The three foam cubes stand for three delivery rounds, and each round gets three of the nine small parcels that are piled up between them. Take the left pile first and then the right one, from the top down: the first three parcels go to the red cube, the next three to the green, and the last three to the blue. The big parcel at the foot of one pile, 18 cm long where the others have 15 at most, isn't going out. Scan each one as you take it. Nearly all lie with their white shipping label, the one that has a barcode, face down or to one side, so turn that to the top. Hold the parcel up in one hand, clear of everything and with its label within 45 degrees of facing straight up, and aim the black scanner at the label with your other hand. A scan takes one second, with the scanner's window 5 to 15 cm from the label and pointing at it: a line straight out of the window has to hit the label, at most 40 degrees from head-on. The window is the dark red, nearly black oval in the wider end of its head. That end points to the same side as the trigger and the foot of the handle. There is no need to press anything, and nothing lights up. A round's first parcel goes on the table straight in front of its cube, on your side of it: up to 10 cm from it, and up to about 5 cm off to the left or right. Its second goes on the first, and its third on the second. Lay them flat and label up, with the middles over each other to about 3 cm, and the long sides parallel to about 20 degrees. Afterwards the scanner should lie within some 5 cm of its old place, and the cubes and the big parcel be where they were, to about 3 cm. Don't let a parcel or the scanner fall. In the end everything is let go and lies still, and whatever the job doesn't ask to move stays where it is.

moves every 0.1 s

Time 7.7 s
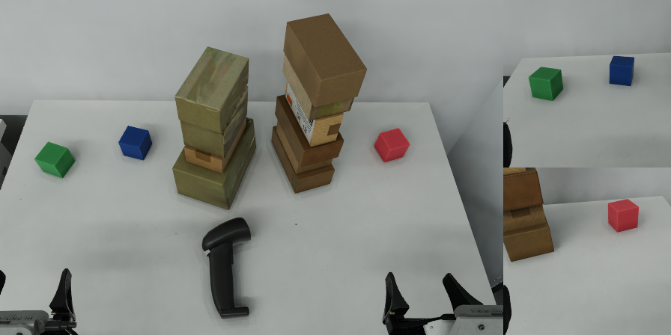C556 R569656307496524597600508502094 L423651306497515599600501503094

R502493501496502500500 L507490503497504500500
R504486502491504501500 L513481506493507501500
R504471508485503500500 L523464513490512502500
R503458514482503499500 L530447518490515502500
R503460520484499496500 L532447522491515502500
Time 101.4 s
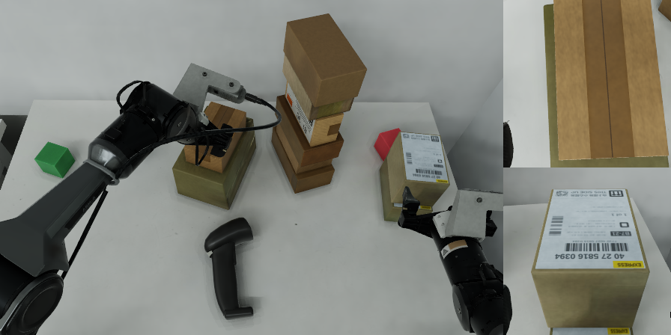C556 R584654344508540591600501490093 L480647371512585551592509463093

L519483514508499485500
L519483514508500485500
L519483513508500485500
L519483513508500486500
L517484512508500488500
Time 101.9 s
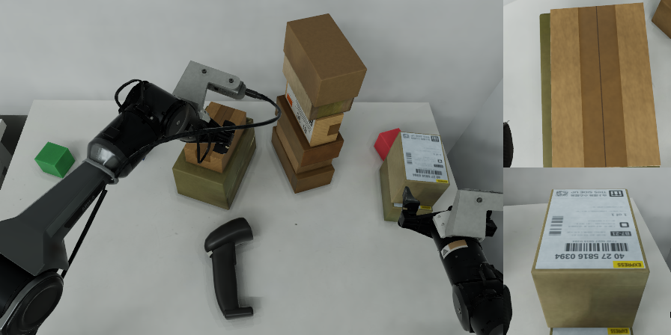C556 R584654344508540591600501490093 L482646372516583553593505464093

L514486510507500490500
L510488509506500492500
L507491507505500495500
L504493504504500497500
L502496502
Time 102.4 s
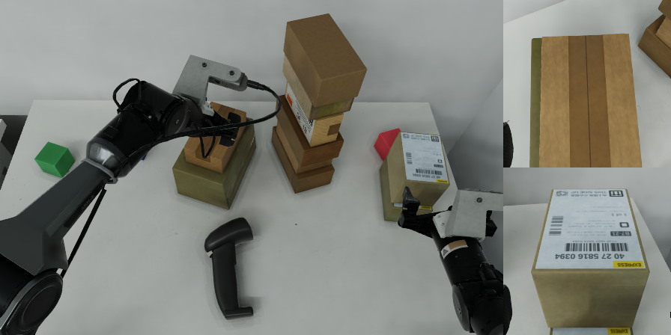C556 R584654344508540591600501490093 L485644375522579557593500464093

L501497501
L500498500
hold
hold
hold
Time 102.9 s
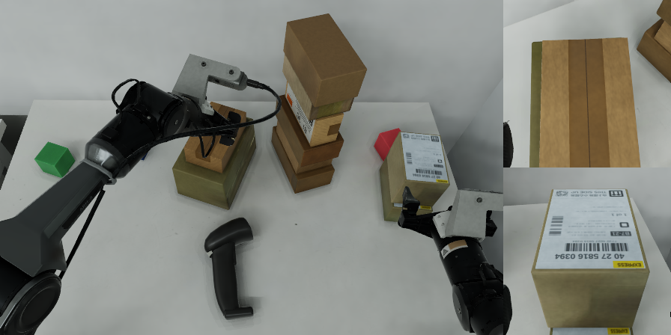C556 R584654344508540591600501490093 L485643375522579557593500464093

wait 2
R496500499500501505500 L500508507
R492500499500503511500 L501516514501499502500
R484501497499503517500 L504526522
R478502496498504521500 L507533526
R475503495497504523500 L508529525500500501500
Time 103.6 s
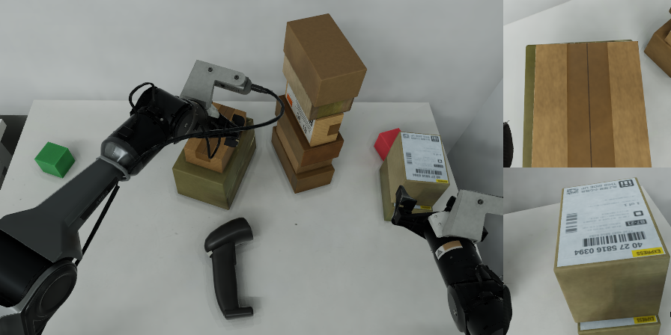C556 R579654343505542591597518486093 L487651380521579557593501464093

R474504494496504524500 L507523523
R472504494496503525500 L506516520502501500500
R470503495497502525500 L505512517
R469501497498501525500 L504509513
R468500498500500525500 L504506511
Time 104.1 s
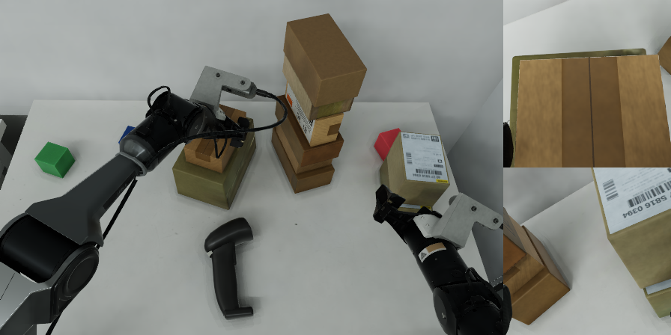C556 R568655341495545589585549481093 L489659386521579557593501464093

R467500499500500525500 L502502508
R466500500500500524500 L501499506
R466500500500500525500 L500497504501500499460
R467500500501500525500 L500496504501500499460
R467501501501500524500 L500496504501500499460
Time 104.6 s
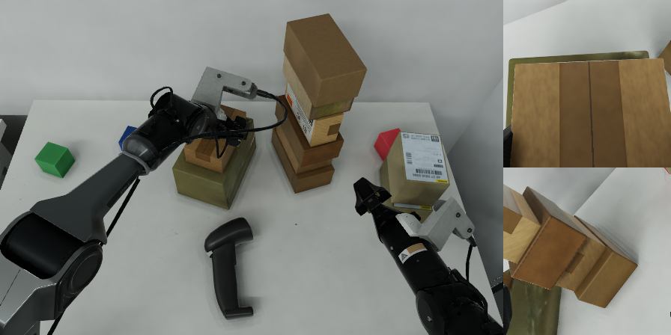C556 R555652341481539590563575481093 L489660387521579558593501464078

R468502501501500523500 L500496504501500499460
R470500501501501523500 L500486501501500499460
R472498501501501523500 L500475499
R474495501501501522500 L502463495501499498490
R476492502502501521500 L504455492501498496490
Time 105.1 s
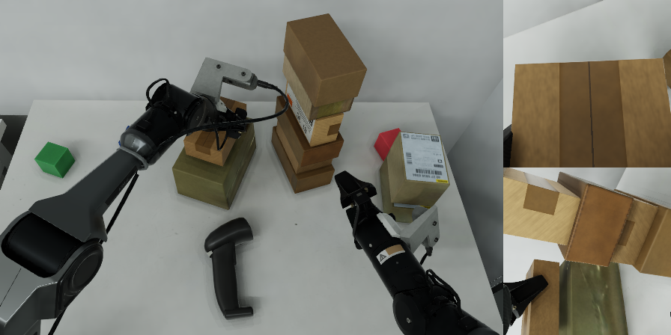C556 R543649341472529592534592482093 L489655388522578558594500465078

R482494501502500516500 L504460492501498496490
R483491502502500515500 L504456491503495491490
R481489501502500516500 L507453490505492487490
R483490501502500514500 L507459491505493488490
R482486502502500516500 L510458489505492485490
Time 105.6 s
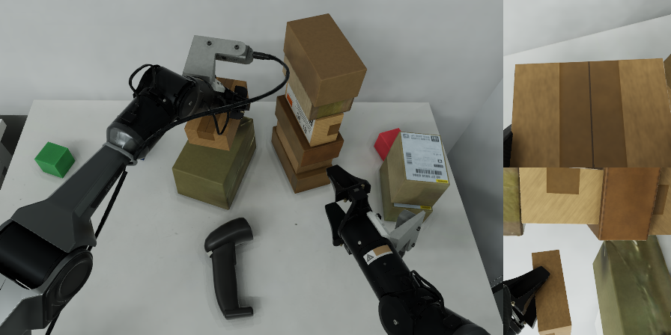C556 R537645342468520592511598483093 L490640386525573563596490473078

R479482501502500518500 L512458488505491483490
R477478501503500521500 L514459486504489480490
R476476500503500522500 L515461484504489479490
R477475500503499523500 L515467484502489478490
R477473499503499522500 L516472483501490478490
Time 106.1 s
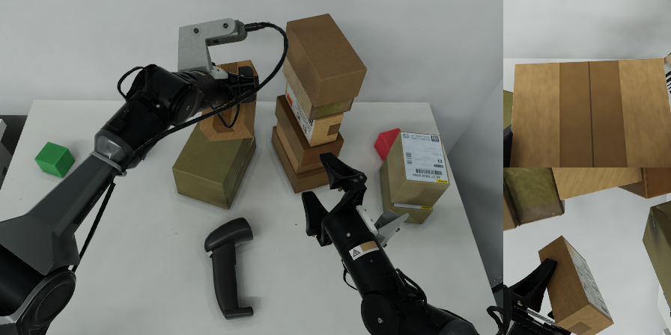C556 R529636342465509593482597484093 L495628382532565569594468487078

R477473497502498522500 L516476483500490478490
R478473496502498522500 L516478482499490478490
R478475495501497522500 L516479481499490479490
R480477494501497520500 L515480482499491480490
R484484495501497513500 L511484486501494485490
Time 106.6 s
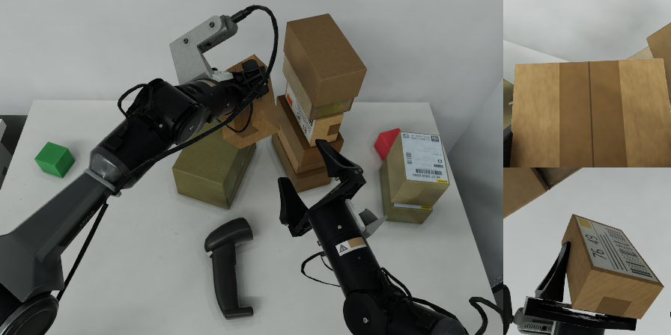C556 R522625341465496593450585485093 L500622375538558573581442504078

R485488495501497509500 L510486488501495487490
R485490495501496507500 L509488488501496489490
R486491495501496506500 L509489488501496490490
R487492494501496504500 L508489489501496491490
R489494495502497502500 L507491493502498494490
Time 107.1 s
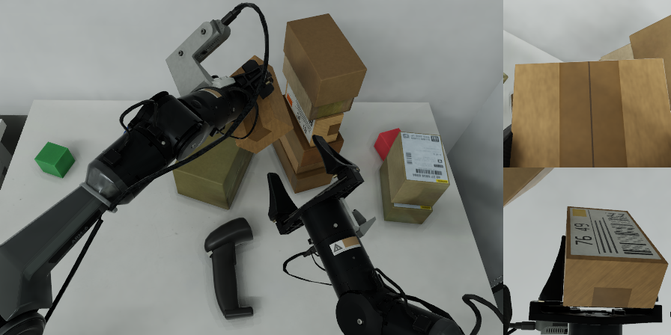C556 R519621340464492593438577483093 L503619370540553575571430512078

R491497496502497500500 L506492493502498494490
R492498497503498498500 L506492493501498493490
R492499497503498497500 L507492492501497491490
R493499498503498497500 L507492492501497491490
R493500498502497497500 L506493494502498494490
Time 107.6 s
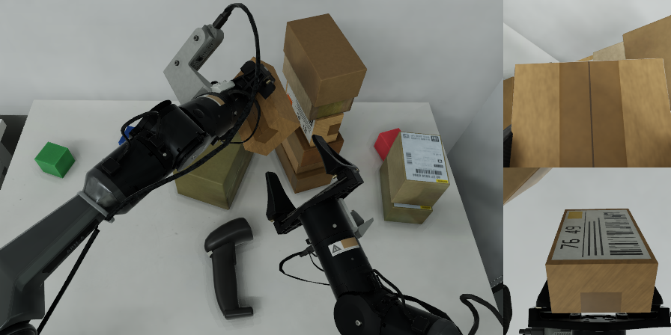C556 R518620339464491593437575483093 L504617367541550576561423519078

R493500498502497497500 L505494496502500498490
R494500498501498497500 L504495498503501500490
R496501498 L503495499503502501490
R498500499 L503495499503502501490
L503495499503502501490
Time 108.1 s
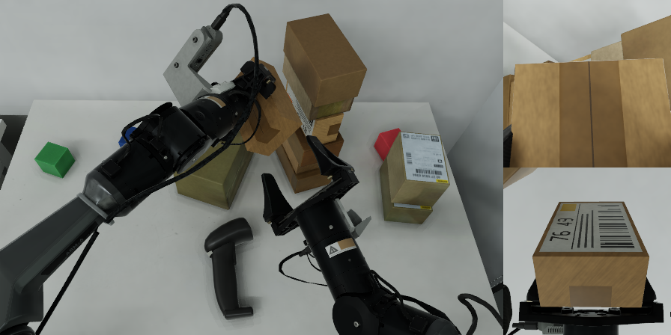C556 R517619339462490592439577483093 L504617367541550576560422519078

L503496499503501500490
L503496499
L501498499
hold
hold
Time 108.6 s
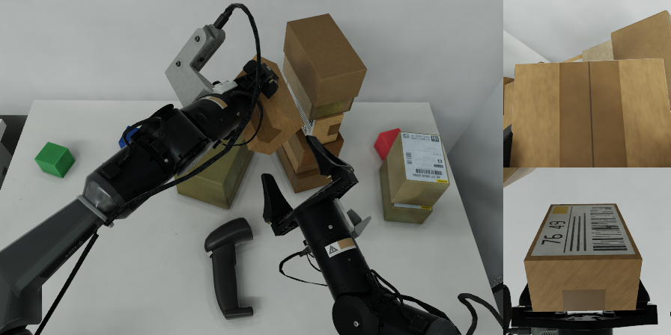C556 R516620339462491592439578483093 L505616367542548577560422516078

hold
hold
hold
hold
R497495511501499500500
R494492520502498500500
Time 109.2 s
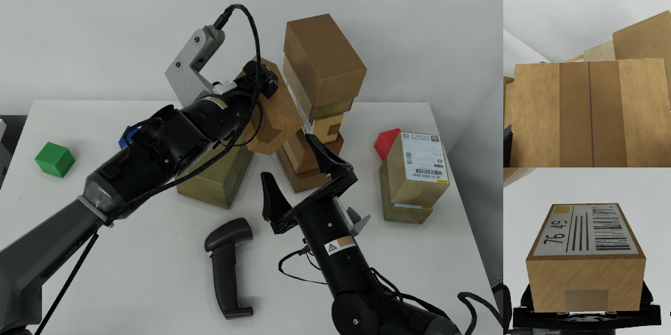C556 R516619340462490592439577483093 L505616367542548577560422516078

R494493520
R493495519
R494496517
R495496517
R497496515
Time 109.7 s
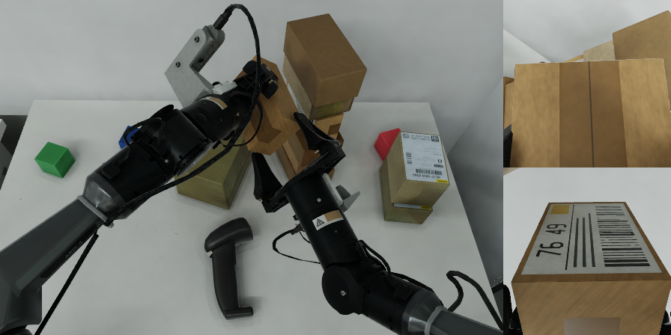C556 R512617348460490591440578482093 L505616367542548577560422516078

R499497510
R500497508
R500497508
R499497509
R499497509
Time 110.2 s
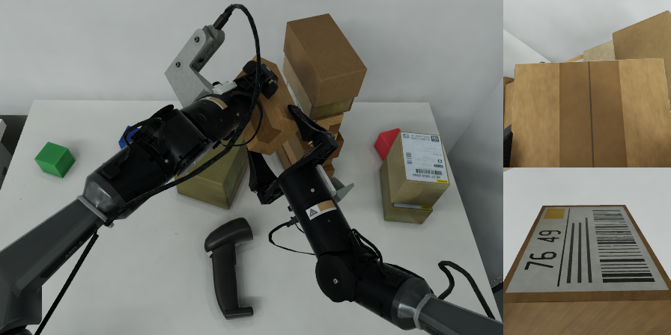C556 R510618351460491591441578482093 L505616367542548577560422516078

R499497509
R501496507
R502496504
R504495502
R504495501
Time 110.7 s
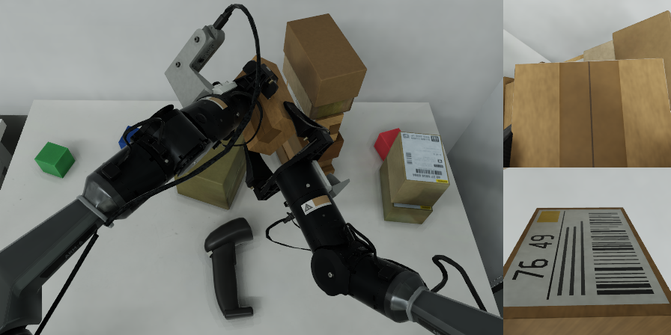C556 R509618353460491591441578481093 L505616367542548577560422516078

R504495501501501502500
R504495501
R504495501
R503496500
R502496500
R501496499
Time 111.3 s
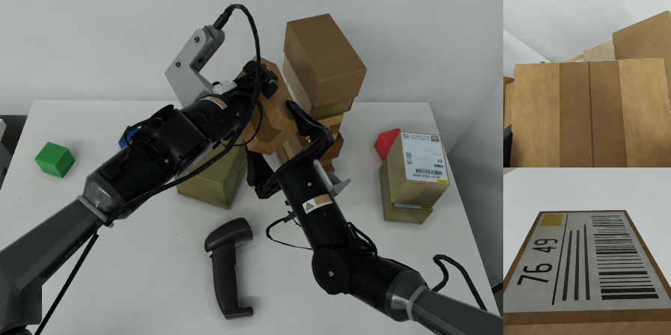C556 R510618353460491591440578482093 L505616367542548577560422516078

R501496499
R501497500
R501497500
R501497499
R501498499
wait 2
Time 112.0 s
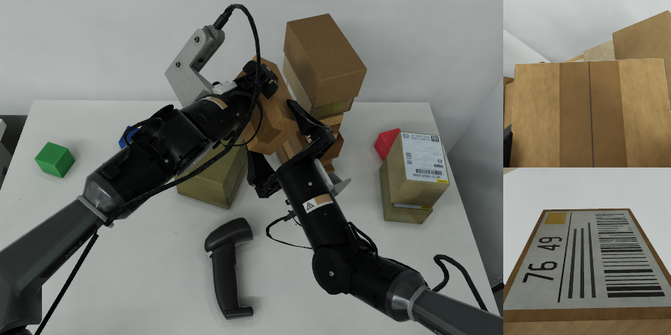C556 R510617353460490591440578482093 L505616367542548577560422516078

hold
hold
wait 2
R500501500500500500460
R500501500500500500460
R500501500500500500460
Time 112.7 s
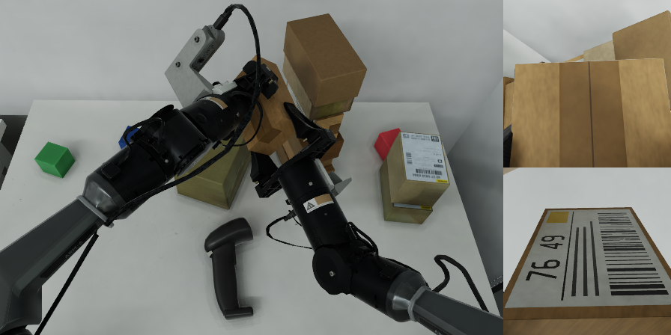C556 R510617353460490591439578482078 L505616367542548577560422516078

R499501500500500500460
R499501500500500500460
R500501500500500500460
L501500500500500500516
L500501500500500500516
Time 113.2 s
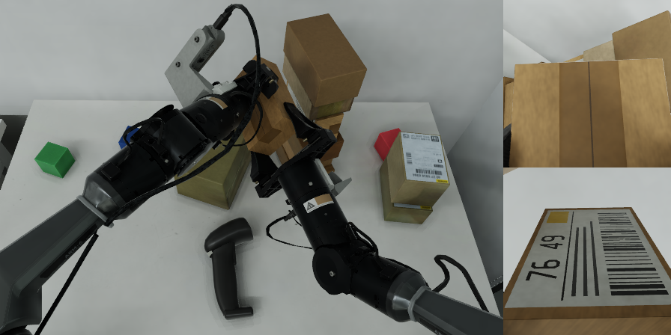C556 R510617353460490591439578482078 L505616367542548577560421516086

L500500500500500500513
hold
L500504501
L500504501
L500503501
L495501492498500502500
L489499484498500502500
L484493473497500503500
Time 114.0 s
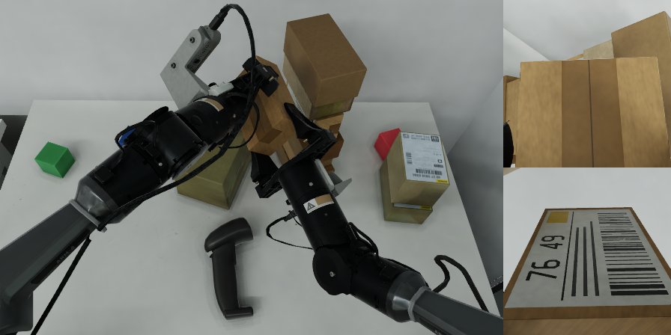C556 R511617353461490591439577482078 L503614364542548577560422516093

L481488466498500502500
L484489470
L490496482
L495504494
R500501499502500495490 L498509499497499502500
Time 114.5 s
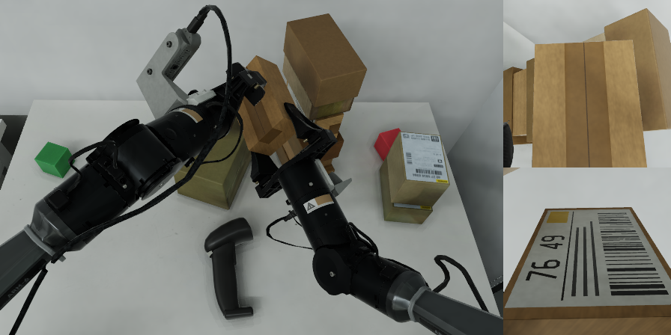C556 R510617353460490591439578483078 L499608355543548577560421515093

R500502499505500491490 L499509500497499502500
R500505498508499485490 L499508500498499502500
R501506498509498481490 L500507501
R500509497510498479490 L501507501
R499511496510497478490 L500506501
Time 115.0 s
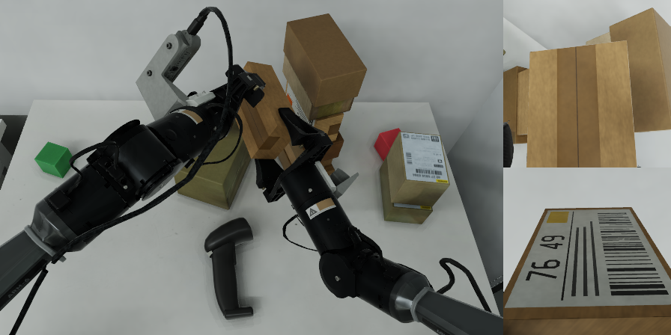C556 R510619351455489588457590489078 L498609355542549577560422517093

R499512496510497477490 L501505501
R499513496510497477490 L501505501
R500514495510497478490 L501504501
R501514495509497478490 L500503501
R503514495508497480490 L493496488
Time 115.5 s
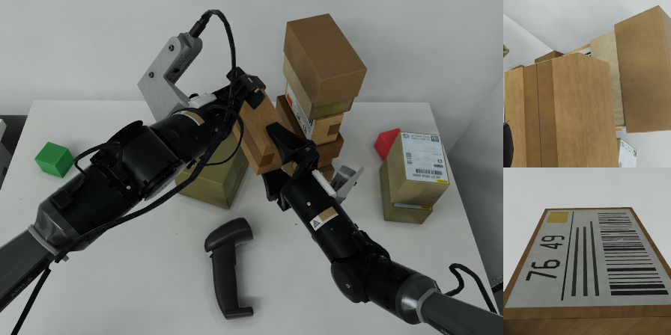C556 R509625349445493583488599500078 L499611355541550576561423518093

R505514495508498482490 L485490476499500500500
R506512495506499485490 L482486471
R507511494506499486490 L483491466499501501500
R509510494507499486490 L486502462498503503500
R510508495507499488490 L489508467497503504500
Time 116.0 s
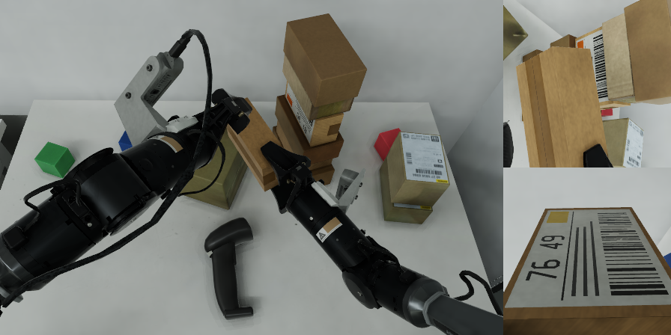C556 R510633346439501579511599508078 L493609342541553574564425518093

R511507494506499488490 L491516469497504505500
R511507493506499489490 L492521469497505506500
R512508493506499488490 L492527467496506506500
R511506496504500492490 L494519477497504505500
R512506495504501492490 L494521479497504505500
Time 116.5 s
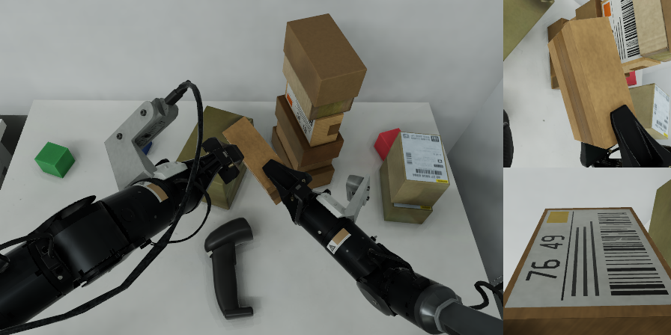C556 R512637342435506575527595516078 L490617329543559569570430517093

R514509494505501491490 L494526476497504506500
R516513492505500488490 L493532472496505508500
R513508495504501492490 L495524480497504506500
R514508494503501492490 L494526482497504507500
R516511493503501491490 L493531480497505509500
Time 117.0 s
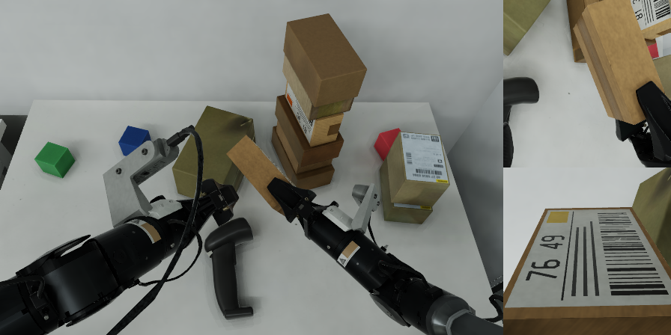C556 R516642337433512573540589523078 L488626319543564563575436514093

R519515492504501489490 L492538476496506511500
R515513494503501491490 L494529483497504509500
R514512495503501491490 L495531484497504510485
R515511496503501491490 L495536484497504513485
R517514495504501489490 L494543481496505516492
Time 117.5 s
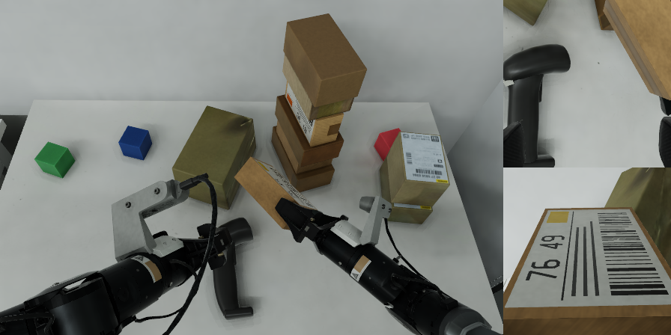C556 R520649333432519570553580530078 L487638311541571557583445509079

R514510498503502492490 L494533487496503513500
R514512498504501490490 L497536489496503516500
R517514499505500488490 L501542489496504520500
R516514499504501490490 L500541491497503519500
R516515500504500488490 L502542496497502522500
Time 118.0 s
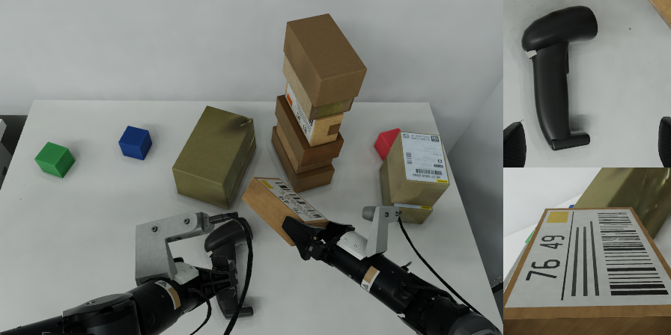C556 R524654329431527568564567539078 L488649305533579552591460504078

R518517502505499485490 L504544500497502526500
R520516505507498484490 L505546510495498527500
R520516507507498483490 L505543519494495526500
R516513508505499488490 L501533519495494521500
R517513510504500489490 L497529521495493518500
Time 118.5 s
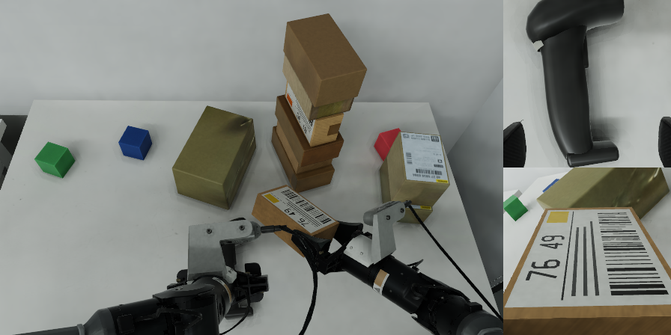C556 R529659328432534565572547551078 L494663309513587547598483504078

R518511513505500490490 L495527520495492516500
R518510513505501490490 L494525519495492515500
R519512513505500489490 L490517512496494512516
R519512512504500490490 L486510505497495510516
R519512512503501491490 L484505501498496508508
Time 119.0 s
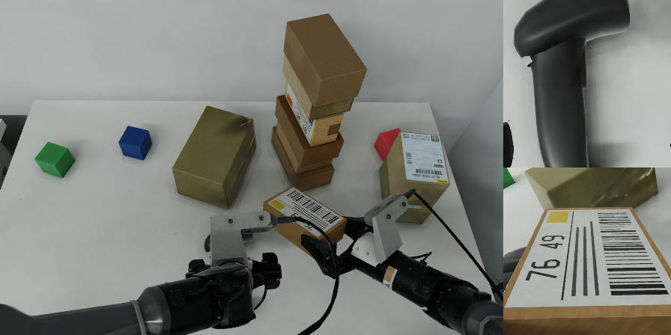C556 R534663330432540562573527563078 L498670315503590544599493508093

R515509511502502494490 L484503500498496507500
R515508511501503496490 L484503500498496507500
R515508510500504497490 L484503500498496507500
R515508510500505496490 L487503500499496506500
R515509510500505496490 L491502500499497504500
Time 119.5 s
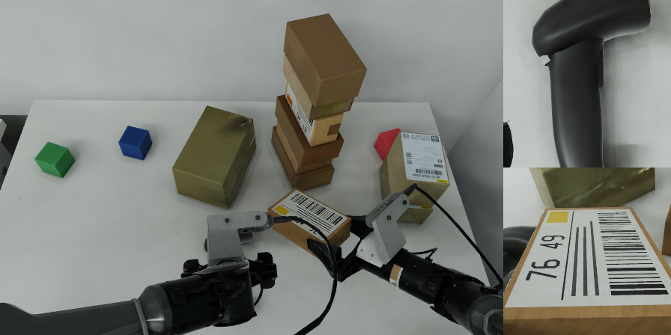C556 R536665330432543560571518568078 L495670315497590543599498511093

R516509511500505496490 L495501500
R515508511499506498490 L498500500
R512506510498507500490
R510505510497507501490
R509504510497508502490
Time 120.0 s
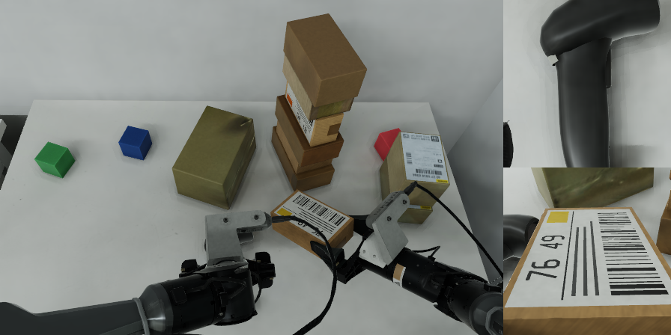C556 R538666330433545559570513570078 L494670315496590543599499512093

R510504511497508502490
R510505511497509503490
R509504510497508503490
R507502508498507502490
R505501505499504501490
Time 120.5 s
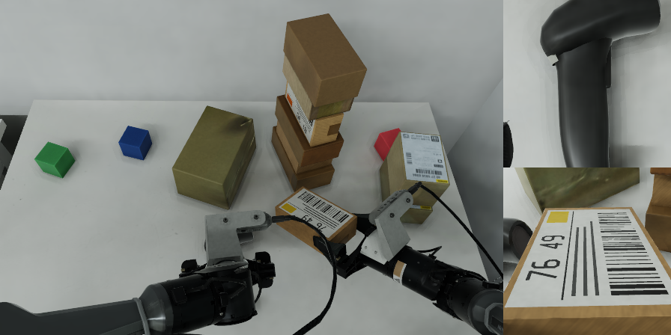C556 R540667332436545562574516565078 L494670315496590543599499512093

R502500502
hold
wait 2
L498510507
L497520514501500499500
L497530517
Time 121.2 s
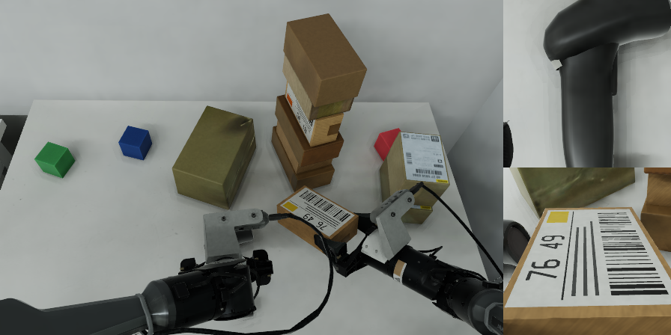C556 R540667333436545562575516564078 L493674317495591542599499514093

L498535517
L498532515
L499527513
L499521511
L499517509
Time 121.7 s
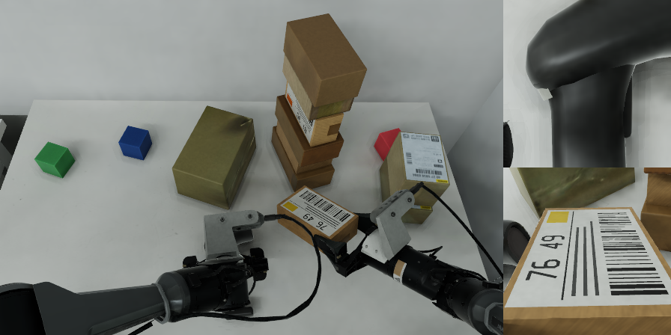C556 R540667333436545562575516564078 L492685322495590543599499514093

L499511505
L499505502
L499502500501501500460
L499501500500501500460
L498501499500501500460
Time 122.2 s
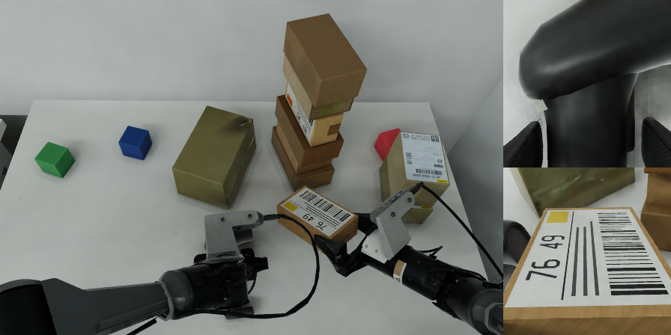C556 R540667333436545562575516564078 L493687324496590543599498514056

L499501499500501500460
L499501499500501500460
L498501499500501501460
L498501499500501501460
L499489499
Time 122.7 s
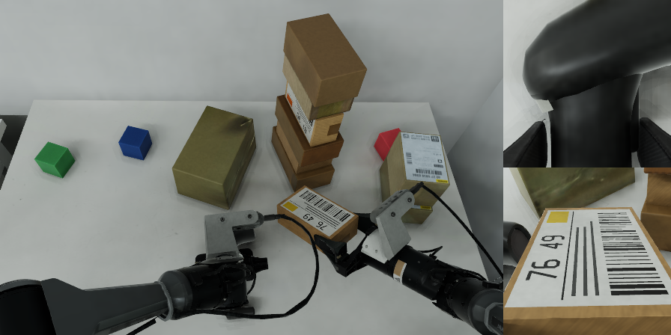C556 R540667333436545562575516564078 L493687324496590543599498513054

L500477499
L499463498501502501490
L501451499503504501490
L503458501503503499490
L501466502504505502490
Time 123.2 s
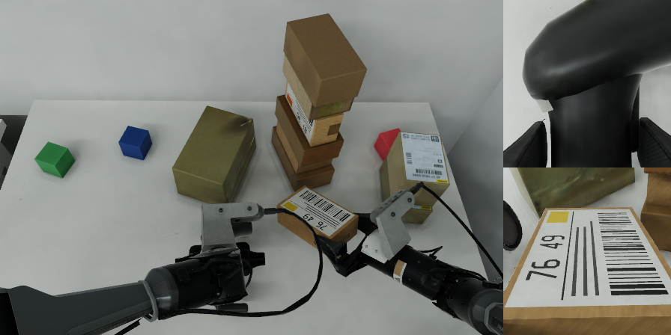C556 R540667333436545562575516564078 L490678323494590544600502509054

L498472502505506504490
L496472504507508506490
L496469506508509507490
L493465508510512510490
L489461510512514512490
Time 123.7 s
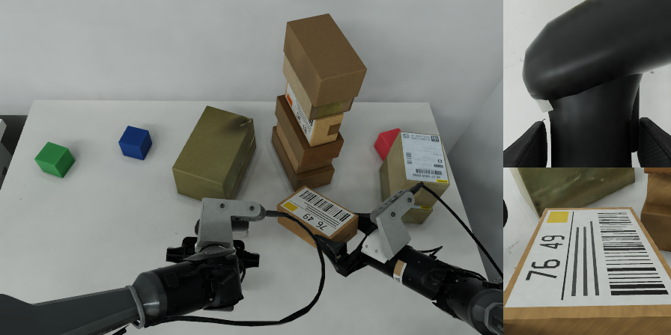C556 R540667333436545562575516564078 L486669324489586550599514497054

L492460513513516513490
L494462515513518513490
L498467519513519513490
L501470522513520512490
L503469525513519512490
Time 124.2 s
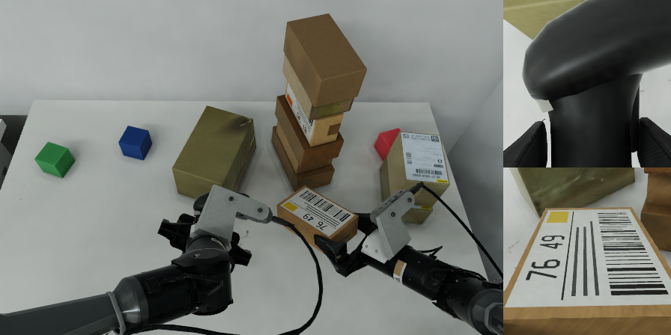C556 R540667333436545562575516564078 L484659330489576564591533475054

L505466527513519512490
R495499503502497497490 L503463529514518513490
R490499506503495494490 L503460530514517514490
R483497512505492491490 L501457531515515515490
R479496515506490488490 L500454531515514515490
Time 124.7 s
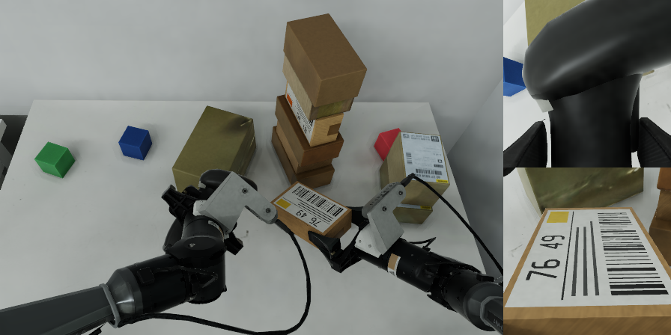C556 R537665334435546561572512568078 L484652338491568573575553460054

R478495516507490488490 L499456528514512514490
R480495514507492489490 L499459524513510512490
R483497512506494491490 L499462520512508510490
R488498509505496493490 L500466516510505506490
R492498508504497494490 L500469514509504504490
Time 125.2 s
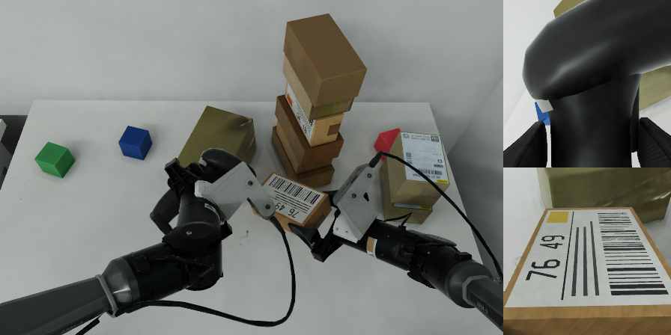C556 R528663339432548556562497578078 L482645345490558581556570456054

R494497508504498495490 L500471512508503503490
R495497508504499495490 L500472511508502502490
R495497507503499495490 L501472511508502502490
R495497507503499496490 L501472511508502501490
R495497507503499496490 L500473511508501502490
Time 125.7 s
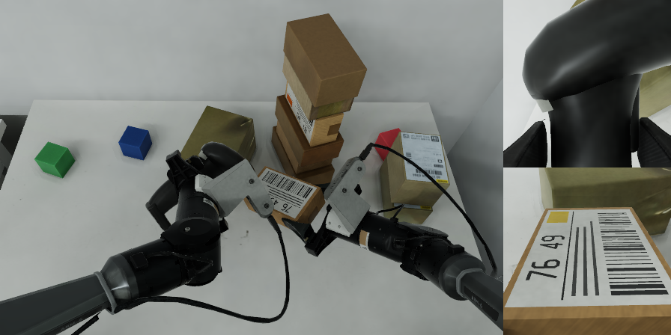C556 R525661341432548555559492580078 L482642347490556582549575456054

R496498506503499496490 L500474510507501501490
R499499505502500497490 L501475509507501500490
R501499504502501497490 L500477508506500499490
R502500503502501497490 L501478507506499498490
R502500503502501497490 L501478507506499498490
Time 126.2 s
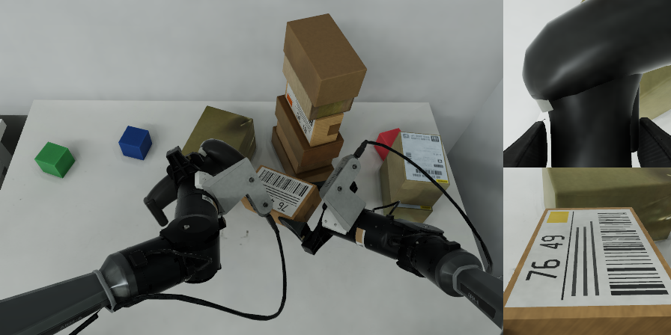C556 R523661342432548555558490581078 L481641348489555583547576455054

R503499503501501497490 L502478506506499497490
R503500503 L501479506506499498490
R502499503 L500483505505499498490
R501499501 L499489503504499498490
L499493501
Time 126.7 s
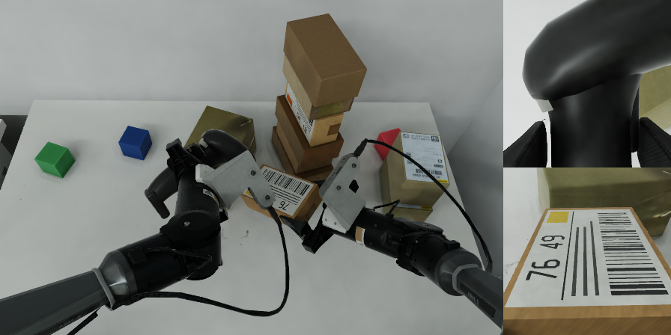C556 R524661343433550556559488580078 L482637349490551585548578459054

L499496500
L500498500
hold
hold
hold
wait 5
